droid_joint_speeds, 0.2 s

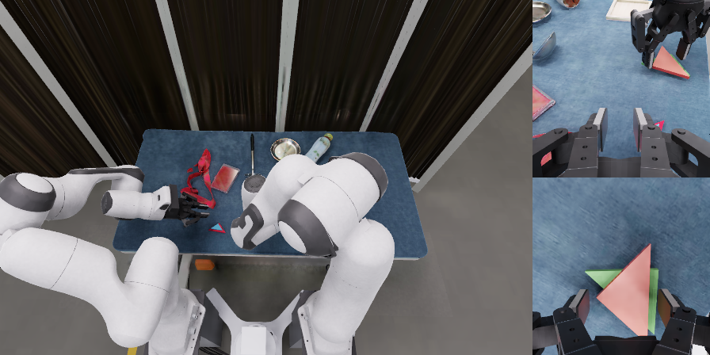R joints 56 8 -14 -159 8 167 44, 292 -11 29, 0 0 -100, -82 -57 0, 60. L joints 81 47 -46 -141 147 213 -78, 325 185 101, 21 -79 -58, -97 -25 -1, 24. Camera -169 -37 1127, 53 -1 -85, 1 -100 1

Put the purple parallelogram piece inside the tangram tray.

[-0.03, -0.27, -0.16, -0.05, -0.29, -0.19, 0.00, 0.29, 0.00, 0.00, 0.00, 0.00, 0.00, 0.00, 0.00, 0.71]
